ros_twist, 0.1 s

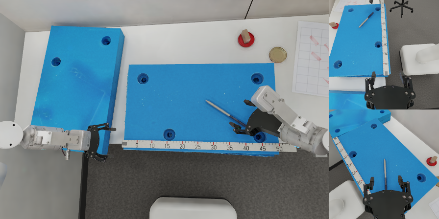R 574 -143 230, 40 58 -71, 82 -58 -1, 70. L 495 237 233, -2 -69 -72, -100 3 0, 70. Camera 460 4 894, 19 11 -98, 0 -99 -11

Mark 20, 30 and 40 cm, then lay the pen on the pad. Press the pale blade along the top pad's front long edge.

right_twist: {linear: {x: -0.015, y: -0.009, z: 0.024}, angular: {x: 0.00, y: 0.00, z: 0.00}}
right_gripper: {position: 0.071}
left_twist: {linear: {x: 0.002, y: 0.004, z: 0.003}, angular: {x: 0.00, y: 0.00, z: 0.00}}
left_gripper: {position: 0.070}
